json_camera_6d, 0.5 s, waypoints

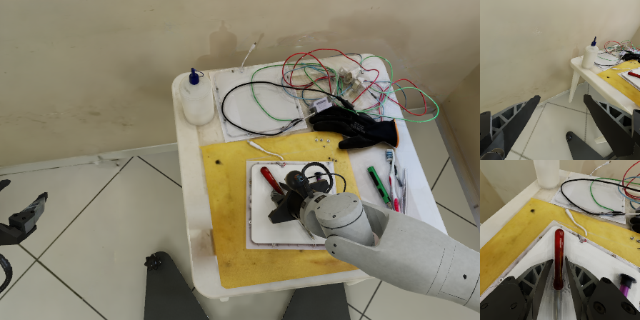R 91 68 862, -36 -18 92, 83 -50 23, 27. L -400 55 672, 23 -48 84, 95 29 -10, 82. Camera 846, 0 -40 -92
{"right": {"position": [0.091, 0.068, 0.862], "rotation": [-0.421, -0.846, -0.327, 0.834, -0.503, 0.226], "gripper": 0.027}, "left": {"position": [-0.400, 0.055, 0.672], "rotation": [0.200, -0.824, -0.530, 0.951, 0.293, -0.096], "gripper": 0.082}}

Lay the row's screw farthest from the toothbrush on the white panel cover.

{"right": {"position": [0.093, 0.052, 0.832], "rotation": [-0.464, -0.860, -0.213, 0.835, -0.505, 0.220], "gripper": 0.028}, "left": {"position": [-0.400, 0.055, 0.672], "rotation": [0.200, -0.824, -0.530, 0.951, 0.293, -0.096], "gripper": 0.082}}
